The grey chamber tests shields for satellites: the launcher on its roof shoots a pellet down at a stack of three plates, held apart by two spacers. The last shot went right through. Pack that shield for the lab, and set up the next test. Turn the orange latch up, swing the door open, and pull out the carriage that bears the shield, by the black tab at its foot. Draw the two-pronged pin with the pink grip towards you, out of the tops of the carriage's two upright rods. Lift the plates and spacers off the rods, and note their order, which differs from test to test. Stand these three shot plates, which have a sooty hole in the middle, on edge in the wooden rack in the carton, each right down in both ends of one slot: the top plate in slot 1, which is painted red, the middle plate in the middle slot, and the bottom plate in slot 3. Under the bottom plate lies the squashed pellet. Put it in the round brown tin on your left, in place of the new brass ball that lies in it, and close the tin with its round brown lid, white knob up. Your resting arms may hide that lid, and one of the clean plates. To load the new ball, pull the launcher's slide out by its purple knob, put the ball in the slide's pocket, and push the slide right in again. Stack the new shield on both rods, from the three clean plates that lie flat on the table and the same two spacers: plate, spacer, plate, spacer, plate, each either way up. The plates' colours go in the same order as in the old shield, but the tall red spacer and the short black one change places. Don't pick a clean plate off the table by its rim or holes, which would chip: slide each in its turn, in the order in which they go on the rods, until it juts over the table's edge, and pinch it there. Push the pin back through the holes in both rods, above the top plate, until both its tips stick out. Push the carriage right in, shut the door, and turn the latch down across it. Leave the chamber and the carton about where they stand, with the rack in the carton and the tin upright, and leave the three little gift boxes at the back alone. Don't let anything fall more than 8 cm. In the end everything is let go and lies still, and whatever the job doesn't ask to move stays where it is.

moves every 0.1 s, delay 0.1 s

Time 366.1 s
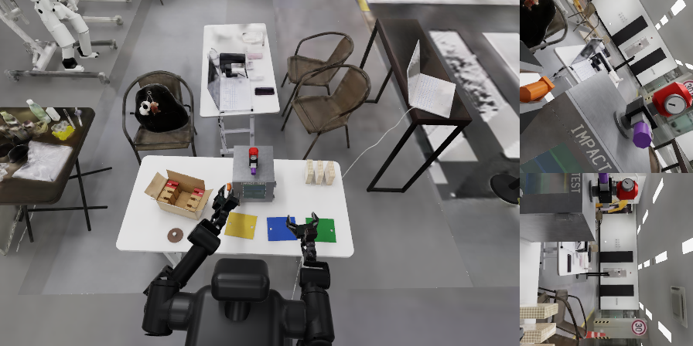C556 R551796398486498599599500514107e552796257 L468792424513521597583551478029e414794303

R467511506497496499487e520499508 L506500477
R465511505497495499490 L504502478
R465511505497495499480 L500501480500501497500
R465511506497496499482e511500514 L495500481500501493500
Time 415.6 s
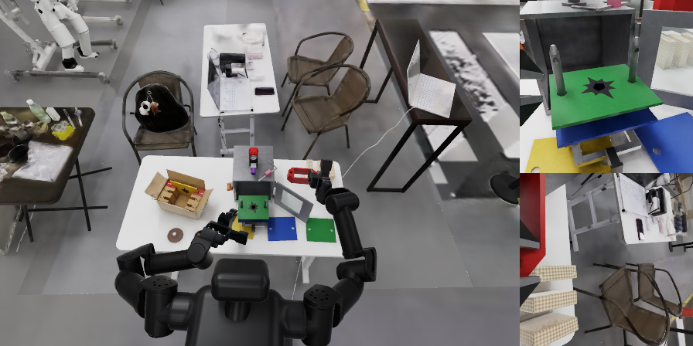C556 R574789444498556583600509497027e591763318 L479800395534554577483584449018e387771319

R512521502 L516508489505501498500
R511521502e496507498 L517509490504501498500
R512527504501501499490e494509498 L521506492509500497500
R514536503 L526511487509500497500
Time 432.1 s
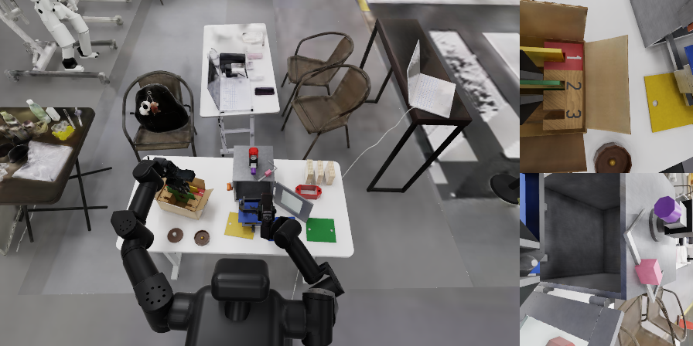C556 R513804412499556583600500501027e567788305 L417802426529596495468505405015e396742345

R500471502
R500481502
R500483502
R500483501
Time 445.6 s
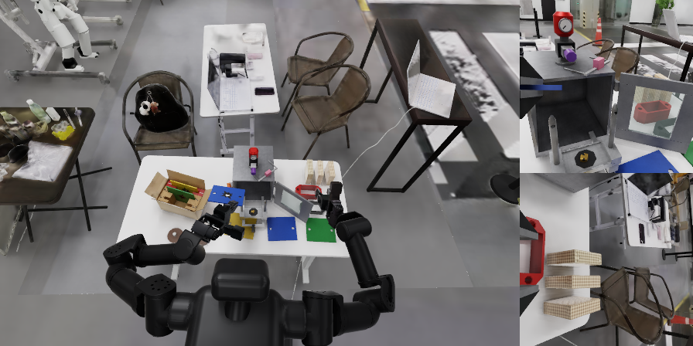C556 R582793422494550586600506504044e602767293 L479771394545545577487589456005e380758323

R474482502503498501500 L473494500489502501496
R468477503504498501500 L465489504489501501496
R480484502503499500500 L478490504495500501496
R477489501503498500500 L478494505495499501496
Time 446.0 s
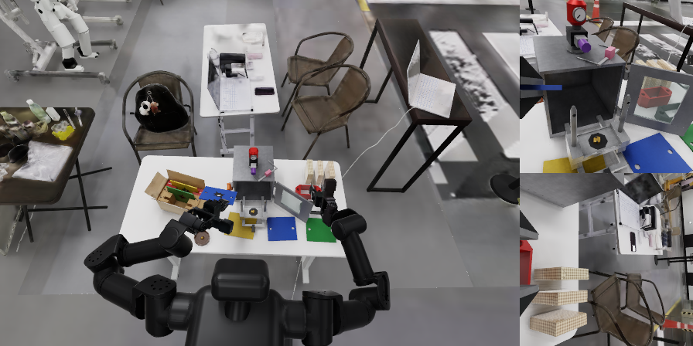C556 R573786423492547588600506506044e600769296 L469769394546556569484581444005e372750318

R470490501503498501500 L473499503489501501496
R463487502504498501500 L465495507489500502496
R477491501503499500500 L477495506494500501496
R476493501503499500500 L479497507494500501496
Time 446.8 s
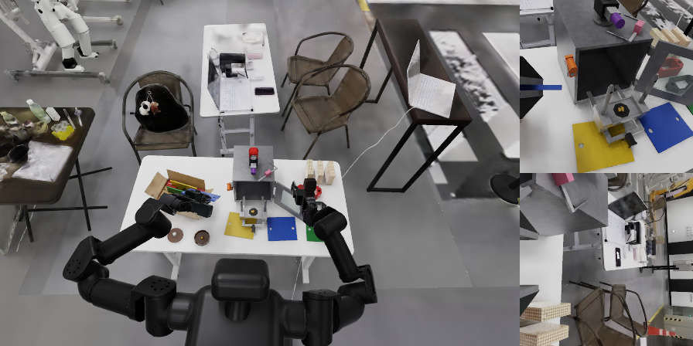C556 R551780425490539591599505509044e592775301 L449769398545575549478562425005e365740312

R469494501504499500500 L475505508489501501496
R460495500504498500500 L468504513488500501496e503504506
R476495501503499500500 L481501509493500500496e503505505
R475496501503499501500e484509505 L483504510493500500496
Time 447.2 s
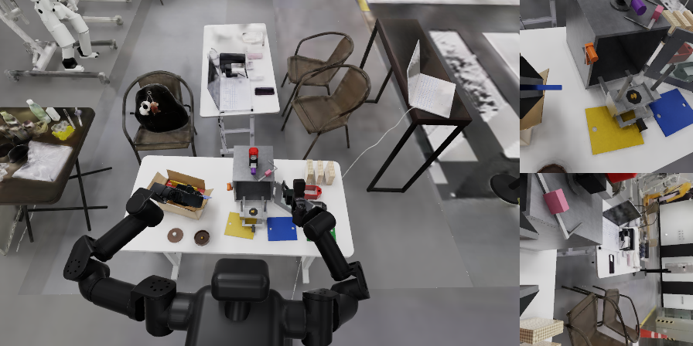C556 R540779425489535593599504510044e586778304 L440771401543582537476551417005e366740313

R469495502504499500500e479511506 L477509510489501501496
R459497499504498501500 L472509514488500501496
R476497500 L483505509493500500496
R475497500503499500500 L484507510493501500496
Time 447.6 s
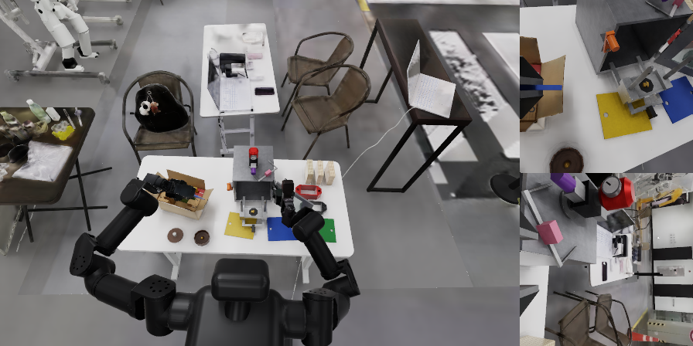C556 R528778426488531594599503512044e579782306 L431774405542587525474538411005e368742317

R470496502504500500500 L479512512489502501496
R460498501504498501500 L474514516488500501496
R476498501503499500500 L485507510493500500496
R478498502503499500500 L488508509494500501496
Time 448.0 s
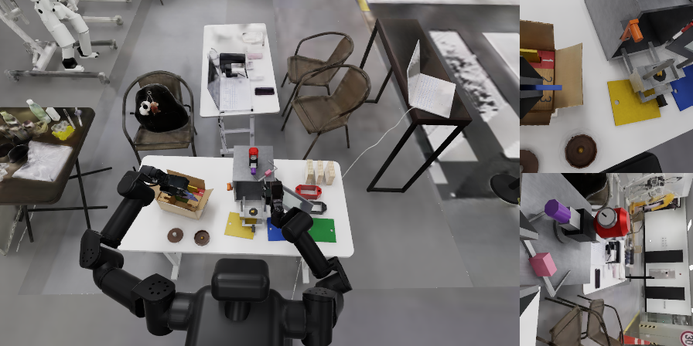C556 R516778427487526596599502513044e572784309 L422779410541591511472524407005e373744324

R476497505504499500500 L486512509492501501496
R473499504503499501500 L486513510492501501496
R479498503503499500500 L489510509493501501496
R484498502 L493506507495500500496
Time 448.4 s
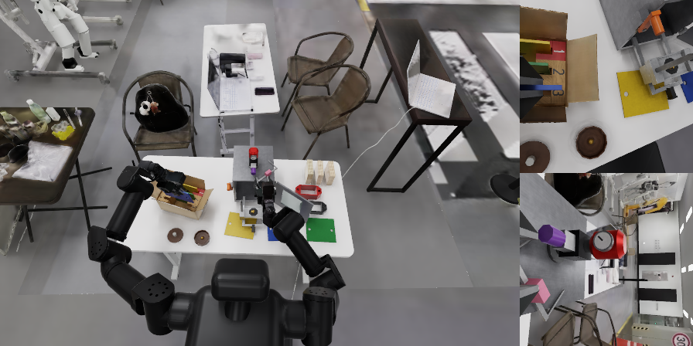C556 R508777428486522597599501514044e567784311 L417783413539592501470514406005e378744330

R487498504502500500500 L495505505496500500496e505491510
R490498505 L495505503496500500496e504490508
R491499503501499501500 L495504503497500501496
R493498503502499501500e502495506 L497504502497501500496
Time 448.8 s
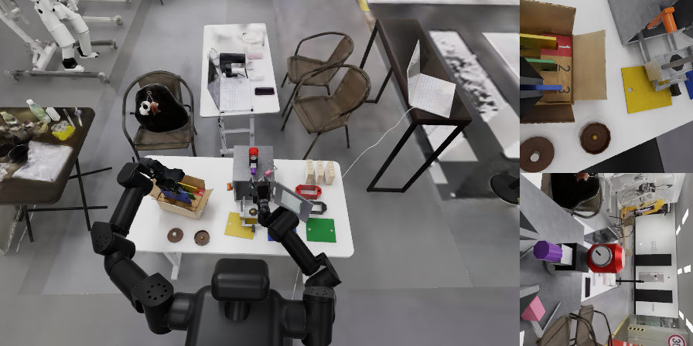C556 R503777430486520597599501514044e564784313 L414786415538592495470508405005e381742334

R493499504e502495507 L498504502
R493499504502500499500 L498504503498500500496
R493498503 L498503502497500501496e504491507
R495498502 Le501491504
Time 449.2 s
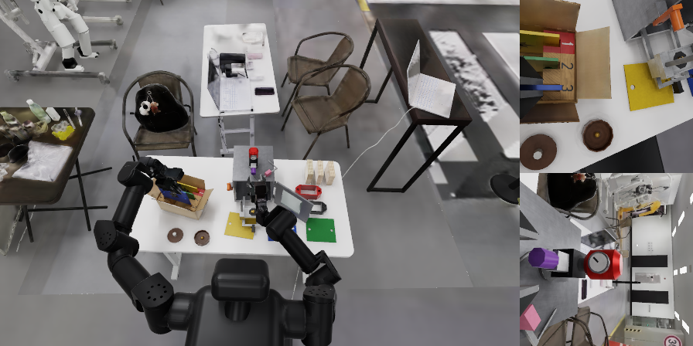C556 R500777431486518597599500515044e564783315 L413788416538592492469504405005e384742336

R499498501 L498499501
R499498501
R499498501
R499498500
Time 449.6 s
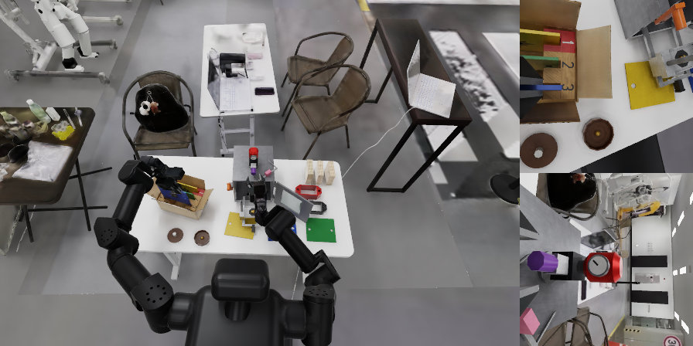C556 R500777431486518597599500515044e564783315 L413788416537592491469503405005e384740337

R499498500
hold
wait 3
L500506500
L499511501
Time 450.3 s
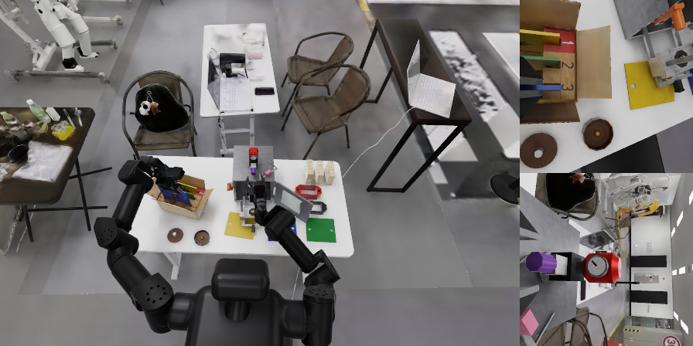C556 R499777431486518597599500515044e563783315 L413788416538592491469504405005e384740337

L500515499
L501516499
L501521499
L501525499
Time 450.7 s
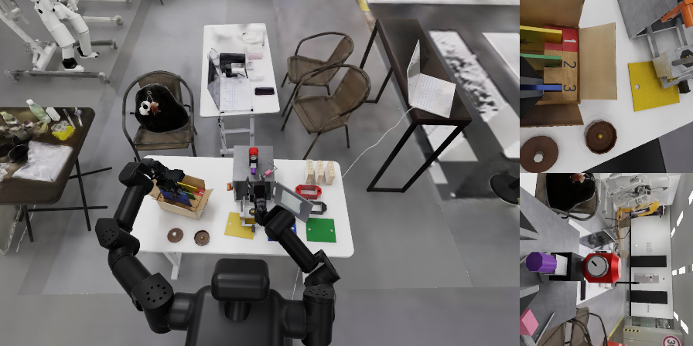C556 R499777431486518597599500515044e563783315 L413793416538592491469504405005e385742337

L502528499e505503503
L502526499e505503504
L500516499
L501513499
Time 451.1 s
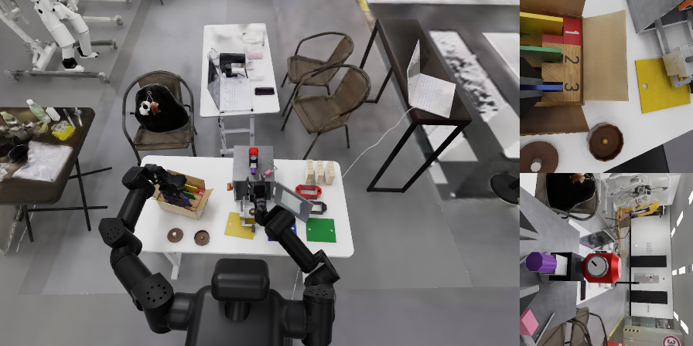C556 R499777431486518597599500515044e563783315 L413803416538592491469504405005e386744338

L501515500
L501515499
L501512499
L501508499
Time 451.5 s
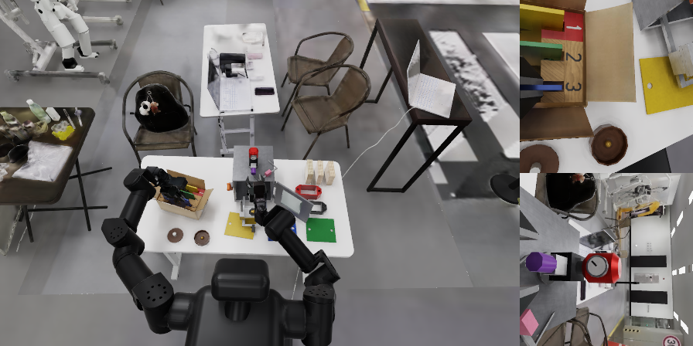C556 R499777431486518597599500515044e563783315 L413808417538592491469504405005e388745339

L502508499
L501509499
L501510499
L501509499
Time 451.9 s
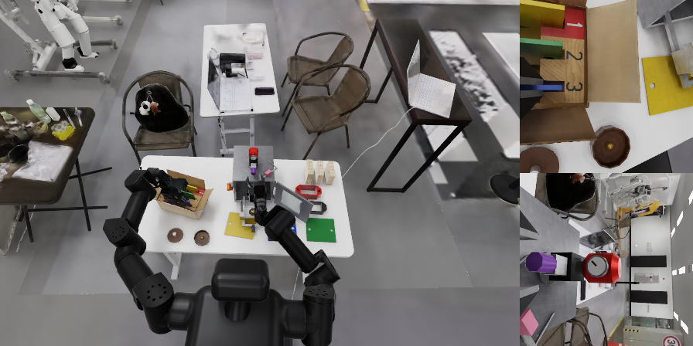C556 R499777431486518597599500515044e563783315 L413810417538592491469504405005e389746339

L501507499
L501505499
L501503499
L501503499
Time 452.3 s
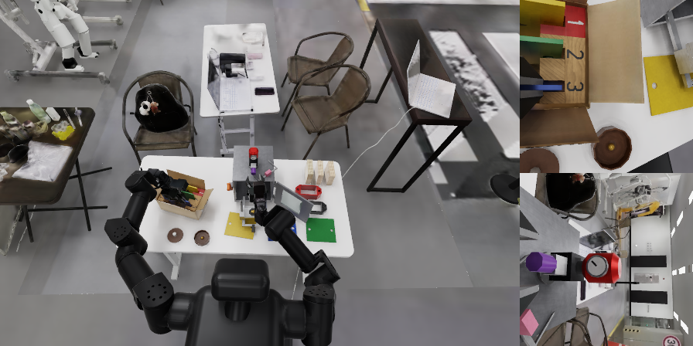C556 R499777431486518597599500515044e563783315 L413812417538592491469504405005e390747340

L501502499
L501502499
L501502499
L501502499
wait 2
L500501499500501500514
L500501499500501500511
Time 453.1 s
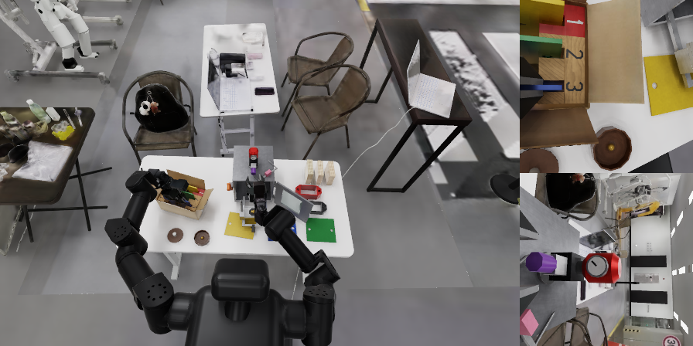C556 R499777431486518597599500515044e563783315 L413812417538592491469504405006e390747340

L500500500500500500508
hold
hold
hold
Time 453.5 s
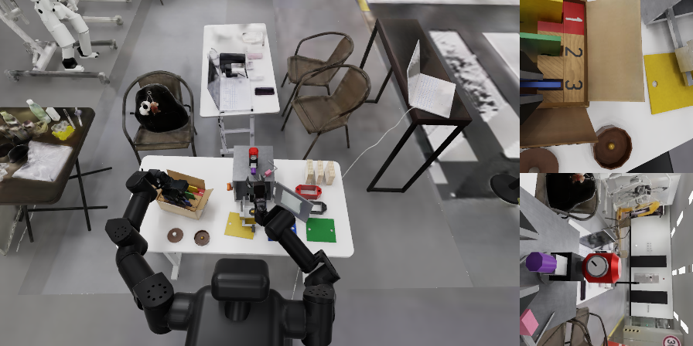C556 R499777431486518597599500515044e563783315 L413813416538592490468503405014e390747340

R499501509 L496489501
R497503517 L492479502
R497503520 L489473504501499499500
R497504520 L489472504500498499500
R499502512500500500468 L495472496500491500500
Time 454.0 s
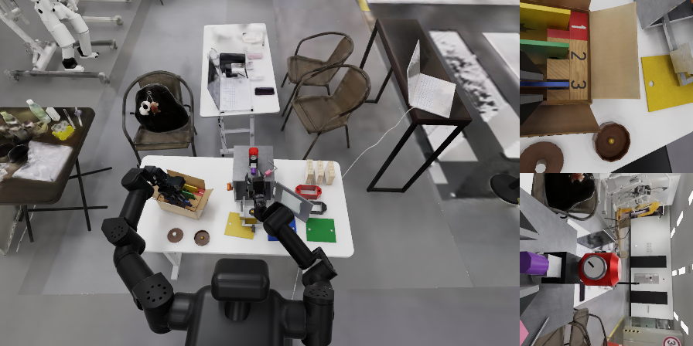C556 R498778438485518597599500515044e561781318 L410805417538592490468503405014e387744338

R500501504500500500468e506493507 L502472490501485500500
R500501501500500500478e509493506 L508480477500486500500
R500501500500500499489 L513487469500486499500
R500501500500500499489 L510493475500491500500
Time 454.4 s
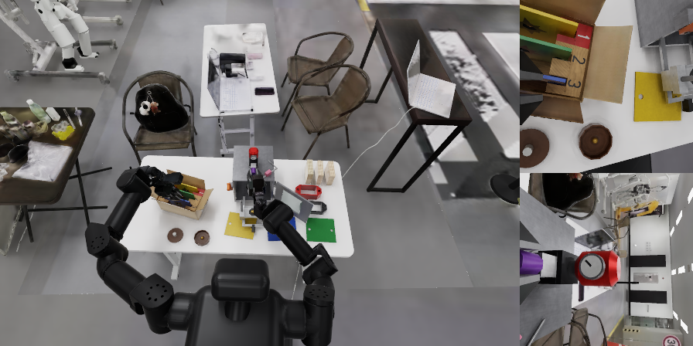C556 R498778440486517597599501514024e561779321 L411795411540592499490503401014e376740328

R500501500500500500489 L509499474499492500500
L511504469500488499500
Re506494504 L508505469500490500500
R500501492e511496501 L510511472499490500505
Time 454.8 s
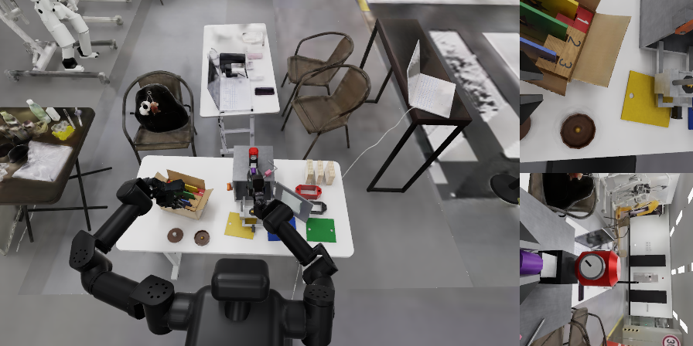C556 R498778440486517598599501514024e562779321 L415795400540591505506503400014e367737317

R500501483 L512518473499488500505
R500501481 L511519473498490500500
R500501480 L512521478499491500500
R500501479 L514526482499489500500
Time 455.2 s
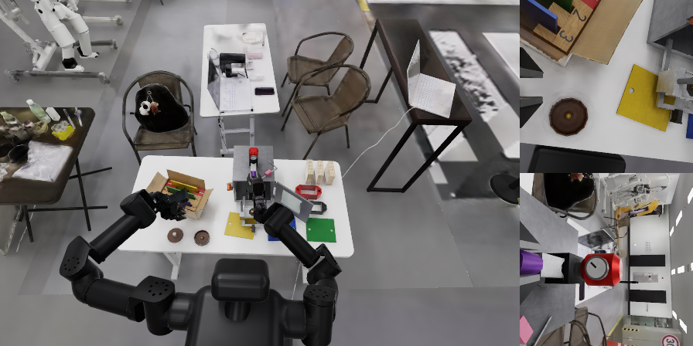C556 R498778434486517598599500514024e566779319 L419801390539591511522503403019e363736310

R500501479 L515528482498489500500
R500501479 L514529485499490500500
R500501480 L516530487499490499500
R500501481 L516531486498491499500
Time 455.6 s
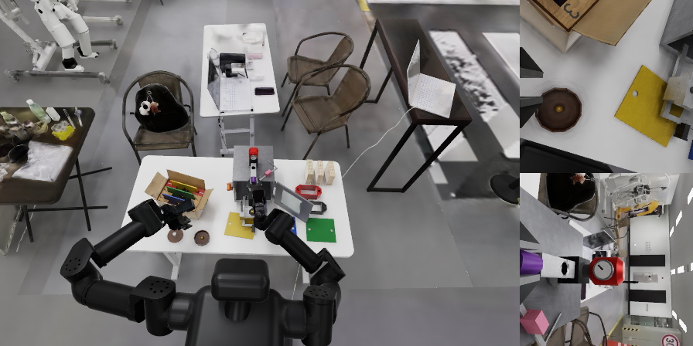C556 R498778426486517598599500514024e569781315 L424813385537591518538502408019e363738308

R500501488 L514529489499491500500
R500501495 L512525492499492500500
R500501498 L511521493499494499500
L508517495499495499500
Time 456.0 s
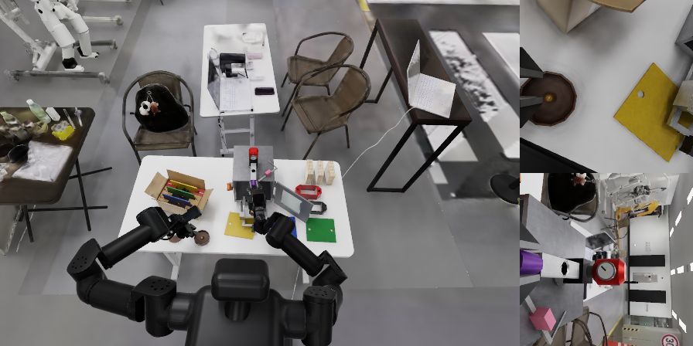C556 R498778423486517598599500514024e570782313 L429824381535591521550502413019e365742310

L506513496499496500500
L505510498500497500500
L504509498500497500500
L504508498499497500500
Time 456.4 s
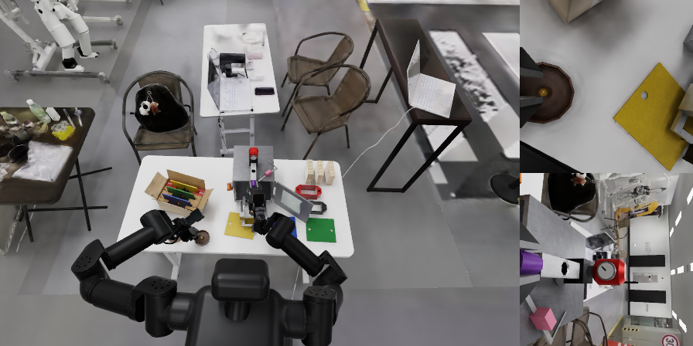C556 R498778422486517598599500514024e570782313 L432829380533591523555501416019e366745310

L504507499
L503507500500498500500
L503508499500497500500
L503506498
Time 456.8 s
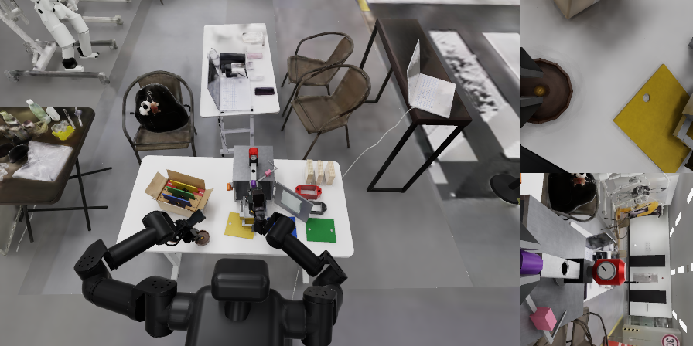C556 R498778422486517598599501514024e570782313 L433832380532592524558501418019e367747311

L502503500
hold
hold
hold
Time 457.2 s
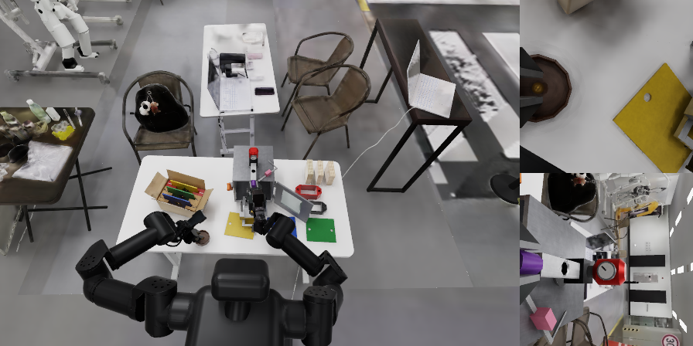C556 R498778422486517598599501514024e570782313 L433833380532591524558501419019e367748311

hold
R499501500500500500516 L503508501
R499501500500500500517 L506516503
R500499501500500500513 L508520502
R501498501 L507520503
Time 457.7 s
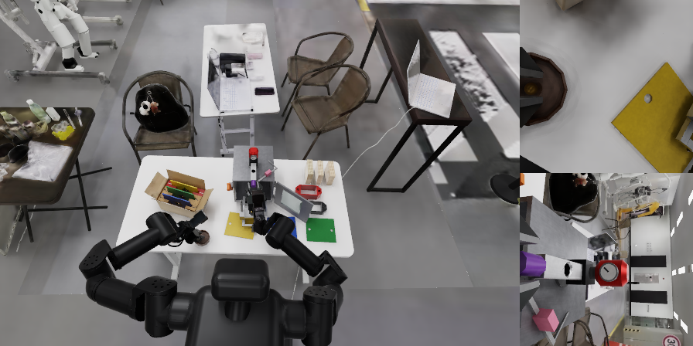C556 R498779422486518597599501515037e570782313 L435837381532591525559501419019e369750312

R501498501 L504512502499500500488
L501505499499500499488
L499501499500500500493
L498501498500500500495
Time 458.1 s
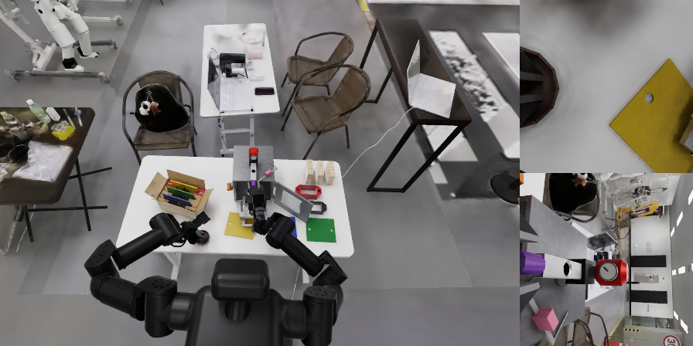C556 R498779422486518597599501514039e570782313 L437840382533591524558500419013e371753314

L498501498499500500495
L498502498499500501495
R501498494 L499494499
R502497489 L500488499
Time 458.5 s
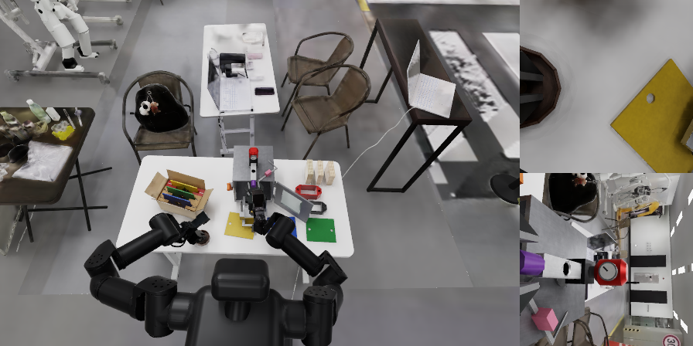C556 R498778422486517597599501514039e571782313 L436840381533592524558500419013e370753314

R503500488 L501485502
R502502492 L500489504
R502502494 L500491503
R502502493 L500491502
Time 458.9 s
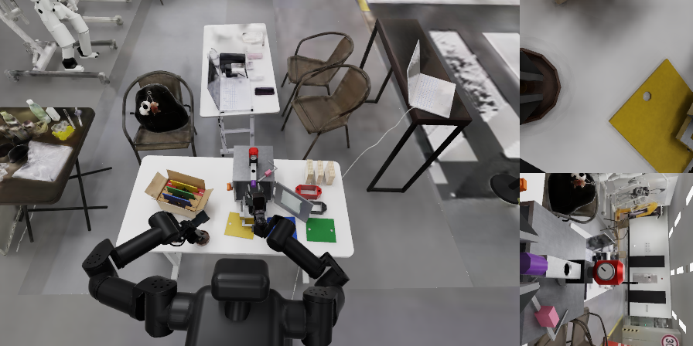C556 R499777418486517598599501515039e572782311 L436837381532592523558500419013e370751314

R502502493 L501490502
R502502493 L500490502
R502501493 L500489502
R502502494 L500491503
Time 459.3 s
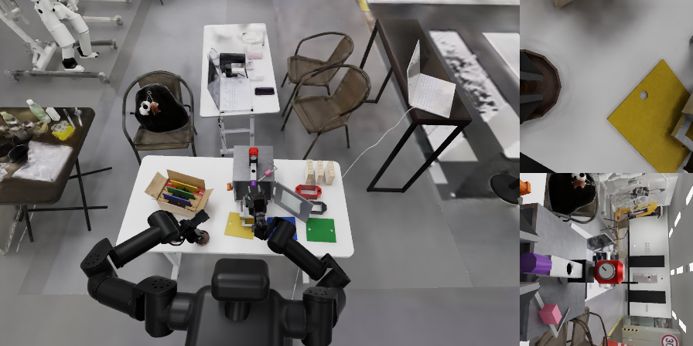C556 R499777416486517598599501515039e573783310 L436834381532592523558500419013e369750313

R502502497 L501494503
R502502499 L501496502
R501502499 L501497502
R501502499 L500497502
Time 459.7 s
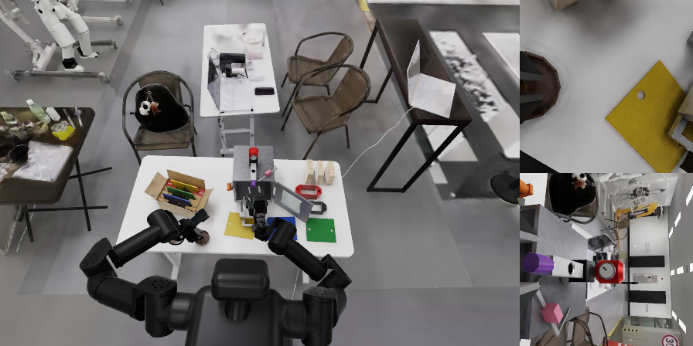C556 R499777414486517597599501515039e574783309 L436832381532592523558500419013e369750313

R501502499 L500497502
L501498501
hold
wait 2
L506492506501499498490
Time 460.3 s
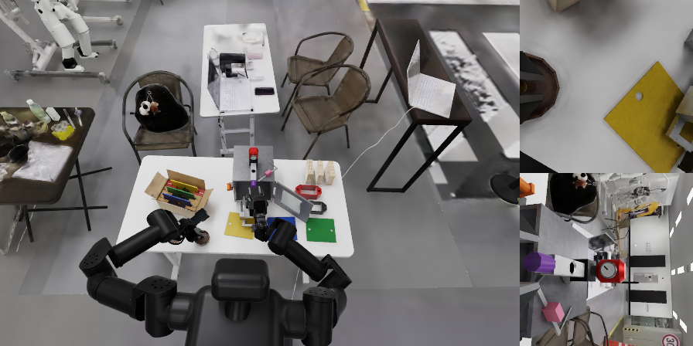C556 R499777414486517597599501514039e574783309 L436832381532592524558500419013e369750314

L512484512502499497490
L521473520504499496490
L527466525505498495490
L529462528506498495490
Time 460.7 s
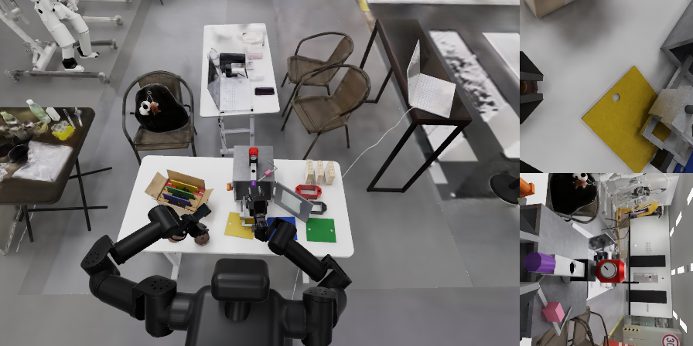C556 R499777414486517597599501514039e574783309 L443824386536589527560500420013e371750317

L528461528506498495490
L529461528505498495490
L529461529505499495490
L530461529506499494490
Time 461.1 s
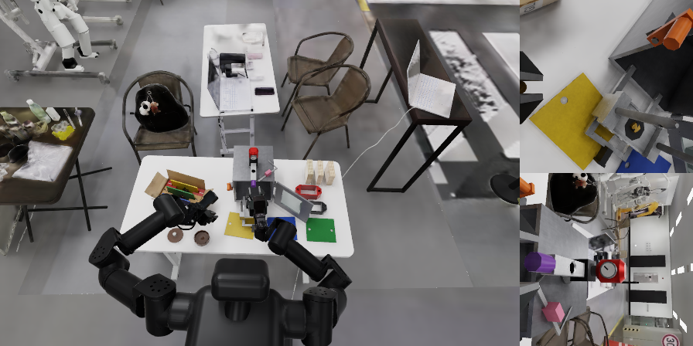C556 R499777414486517597599501514039e574783309 L455809397542584534562501422013e377751324

L529461528506498494490e520506521
L529463528505498494490e522504522
L530462529505498494490
L529463529505498495490
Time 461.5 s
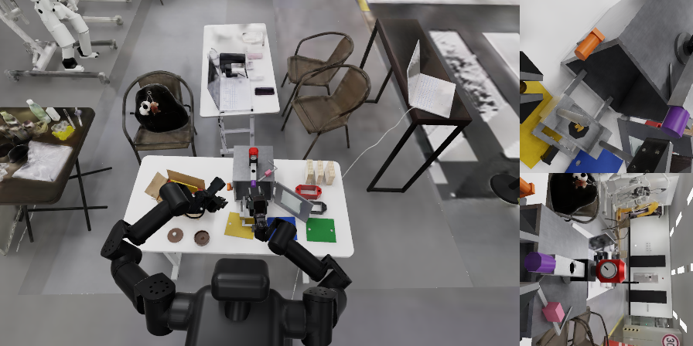C556 R499777414486517597599501514039e574783309 L467793408548577542565501424013e385752333

L530463529505498494490
L530465531505498494490
L530466532505498494490
L531468532506498494490
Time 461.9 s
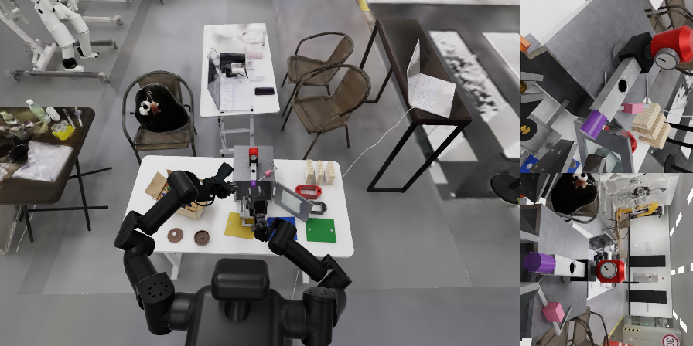C556 R499777414486517597599501514039e574783309 L480779420552570548567501426013e395751342

L532470533506498494490
L528480527504498495490
L522489519503499496490
L516494514502499498490
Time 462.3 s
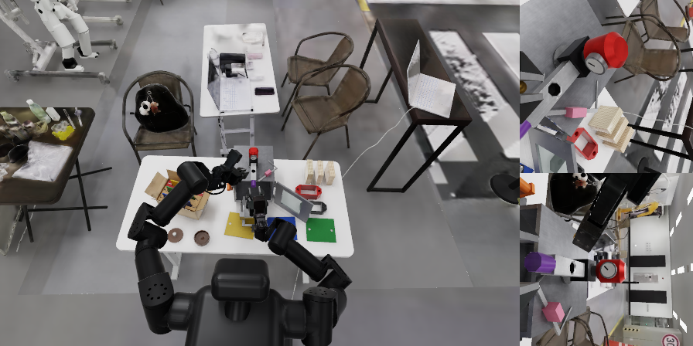C556 R499777414486517597599501514039e574783309 L492768432557561555569501428013e406748348

L513496511502499498490
L511496510
L508501507501500499490
L508502506502500498490
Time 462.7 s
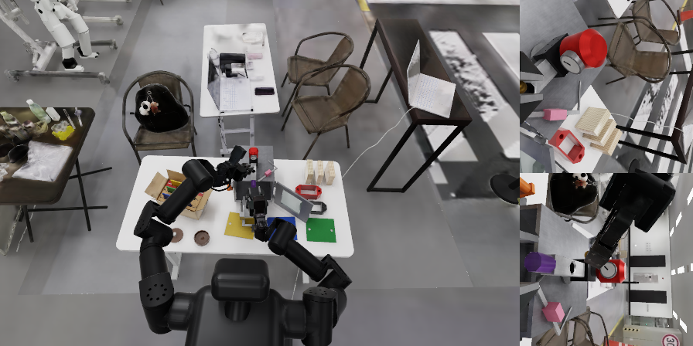C556 R499777414486517597599501514039e574783309 L496765437558558557570501429013e410748350

L507505504
L507507503500500499490
L507505504
L506505504501499499490
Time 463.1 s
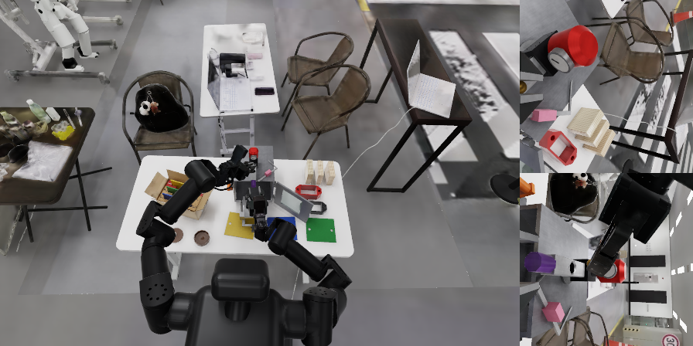C556 R499777414486517597599501514039e574783309 L499766439559556559571500429013e412748350

L505504502
L503504500
L501502500
L501502500
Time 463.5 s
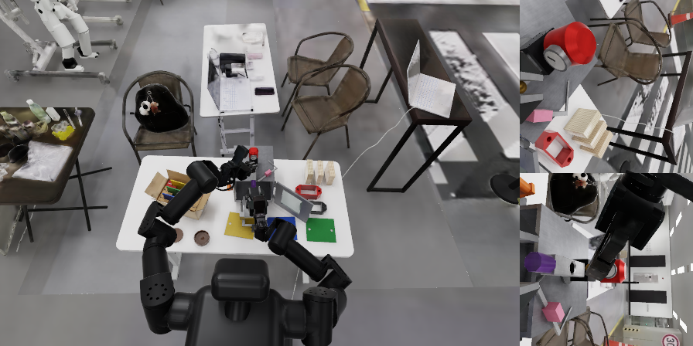C556 R499777414486517597599501514039e574783309 L500767440559554560571500430013e413749350

L501502500
L501502499
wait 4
L500504500
L500507500
L500508499
L500506500
L499506500
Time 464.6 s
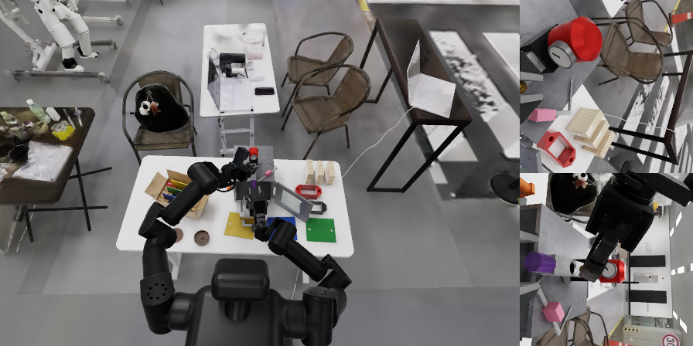C556 R499777414486517597599501514039e574783309 L501769440559555560571501430013e413751350

L498507500
L498507500
L498503501500500500514
L499501501500500500510
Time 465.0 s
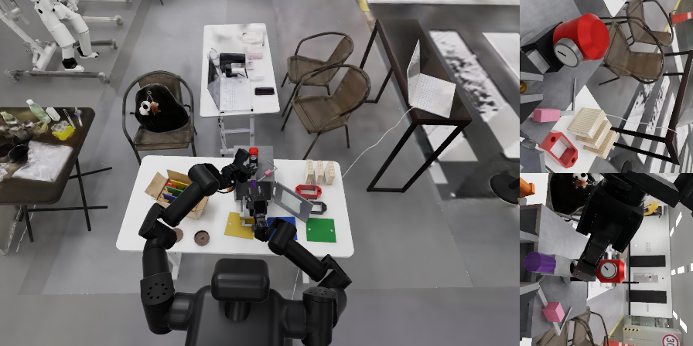C556 R499777414486517597599501514039e574783309 L501771440559555560571500430014e413752349

L498500501500500500507
hold
L498500501
L498500501
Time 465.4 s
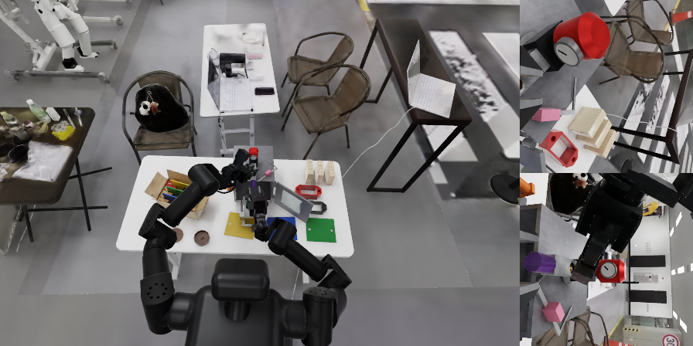C556 R499777414486517597599501514039e574783309 L501772440559555559571500429022e413752349

hold
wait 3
R511502494 L497491498
R521504487 L495482495
R529506484501499500500 L495480493502498499500
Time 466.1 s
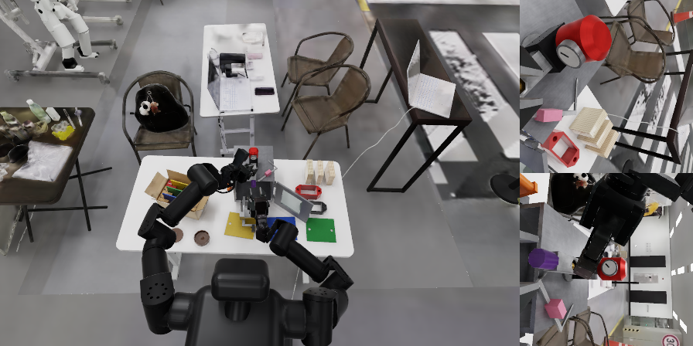C556 R502778412486517597599500515039e577782307 L500770439559555559571500429022e412751349

R531506483 L497485491503497498500
R533507484501500500500 L499491487502497498500
R520504490 L499495492
R520505490 L501498484503497497491
